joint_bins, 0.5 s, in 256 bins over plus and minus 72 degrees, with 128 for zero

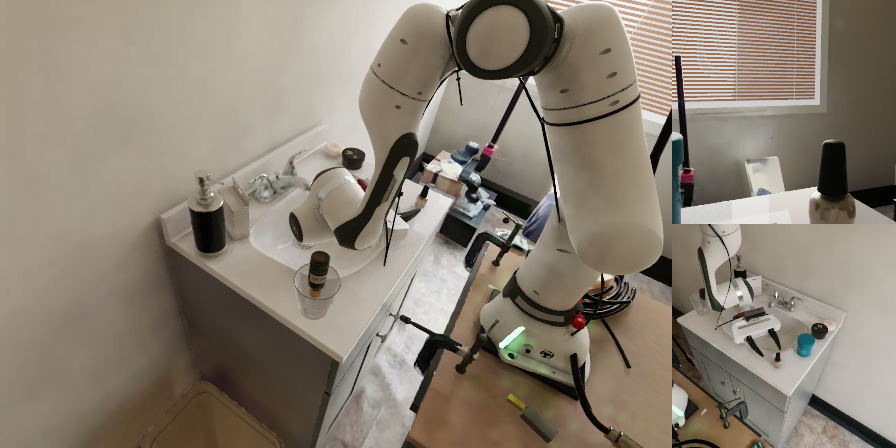R joints 6 37 4 -127 -55 85 -145, 336 -154 78, -44 -89 -11, -90 44 0, 68. Camera 177 622 642, 31 -68 -66, -85 -51 13

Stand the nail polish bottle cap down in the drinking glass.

124 128 124 123 122 134 130 161
